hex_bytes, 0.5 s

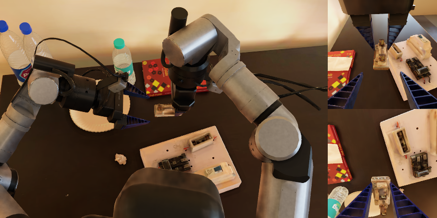R 36 842 480, -3 100 0, 4 0 -100, 36. L -48 840 476, 90 43 3, 3 0 -100, 77. Camera 994, 0 87 49, 100 0 0

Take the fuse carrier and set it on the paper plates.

7FF801800800800800FF38657FB9557FD7F58028D4
